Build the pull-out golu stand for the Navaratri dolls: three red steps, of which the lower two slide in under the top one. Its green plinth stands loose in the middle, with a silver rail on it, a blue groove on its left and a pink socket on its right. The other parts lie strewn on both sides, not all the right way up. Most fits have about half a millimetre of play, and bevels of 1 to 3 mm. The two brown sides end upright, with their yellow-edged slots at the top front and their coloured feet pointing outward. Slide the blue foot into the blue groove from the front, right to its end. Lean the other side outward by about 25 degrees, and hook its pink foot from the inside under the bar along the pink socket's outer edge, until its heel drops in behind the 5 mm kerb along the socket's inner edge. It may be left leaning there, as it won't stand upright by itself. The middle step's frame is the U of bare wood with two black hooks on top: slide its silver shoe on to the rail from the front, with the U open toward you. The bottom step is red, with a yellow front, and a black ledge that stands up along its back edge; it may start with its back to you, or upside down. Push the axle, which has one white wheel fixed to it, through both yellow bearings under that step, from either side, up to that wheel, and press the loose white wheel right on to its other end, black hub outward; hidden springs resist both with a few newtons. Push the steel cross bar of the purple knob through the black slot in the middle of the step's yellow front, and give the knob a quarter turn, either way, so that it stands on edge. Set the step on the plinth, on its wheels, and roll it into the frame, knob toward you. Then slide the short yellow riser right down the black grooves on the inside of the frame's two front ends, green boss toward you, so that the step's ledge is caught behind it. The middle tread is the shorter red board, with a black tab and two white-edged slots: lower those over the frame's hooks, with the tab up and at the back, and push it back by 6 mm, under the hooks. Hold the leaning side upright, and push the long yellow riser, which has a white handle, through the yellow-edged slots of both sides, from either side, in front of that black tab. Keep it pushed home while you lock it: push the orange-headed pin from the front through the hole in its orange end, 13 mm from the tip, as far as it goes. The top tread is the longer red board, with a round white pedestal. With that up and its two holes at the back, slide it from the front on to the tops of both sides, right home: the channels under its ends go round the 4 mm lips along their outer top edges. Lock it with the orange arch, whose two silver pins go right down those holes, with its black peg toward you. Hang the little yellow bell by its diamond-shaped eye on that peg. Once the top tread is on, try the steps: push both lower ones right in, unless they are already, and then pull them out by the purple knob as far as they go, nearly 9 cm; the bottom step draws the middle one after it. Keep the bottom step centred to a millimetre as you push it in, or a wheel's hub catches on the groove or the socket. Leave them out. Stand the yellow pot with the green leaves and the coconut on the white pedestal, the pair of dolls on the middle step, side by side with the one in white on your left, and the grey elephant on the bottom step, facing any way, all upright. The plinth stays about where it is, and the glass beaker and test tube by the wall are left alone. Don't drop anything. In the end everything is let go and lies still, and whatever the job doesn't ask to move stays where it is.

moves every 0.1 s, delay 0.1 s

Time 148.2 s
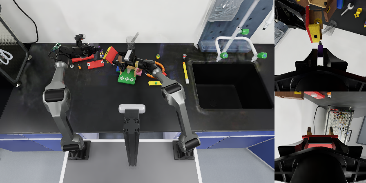C561 R472707425408508538463510408058 L450692429564548561424553538011

L511496508502497491490
L509494508502497491490
L507492508501496491490
L507492508501496491490
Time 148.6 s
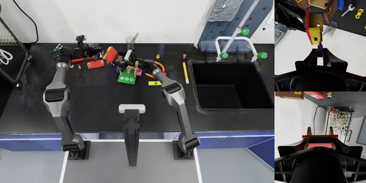C561 R472707425408508538463510408058 L451693429564547561424553538011

L507492508501497491490
L507493508501497491490
L506494507501497491490
L505496505500498493490
